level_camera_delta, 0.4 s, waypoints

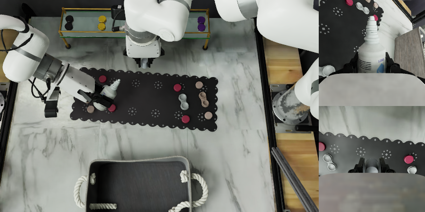R -53 837 452, -3 100 0, 100 3 2, 24. L -169 874 338, 78 56 -27, 18 -62 -77, 44. Camera 978, -1 94 34, 100 1 0

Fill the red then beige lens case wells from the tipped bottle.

R508602498499500497488 L477513509481501519489
